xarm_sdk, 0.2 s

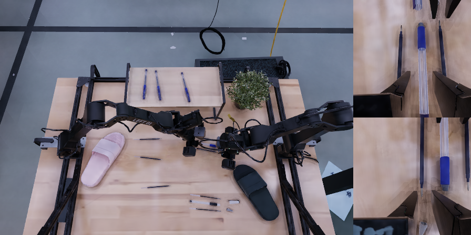R 0 -178 23, 8 41 -91, 99 -17 1, 12. L 42 -94 26, -10 -63 -77, -99 17 -1, 20. Camera -300 20 1051, 41 -1 -91, 0 -100 1
right.set_servo_cartesian([0.1, -177.7, 22.6, 179.6, -24.7, 80.4])
right.set_gripper_position(130)
left.set_servo_cartesian([42.3, -93.7, 25.9, -179.6, -39.3, -100.0])
left.set_gripper_position(211)

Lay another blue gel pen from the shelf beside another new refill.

right.set_servo_cartesian([-0.9, -183.7, 35.2, 179.6, -24.7, 80.3])
right.set_gripper_position(282)
left.set_servo_cartesian([43.0, -92.5, 36.6, -179.6, -39.3, -100.0])
left.set_gripper_position(295)
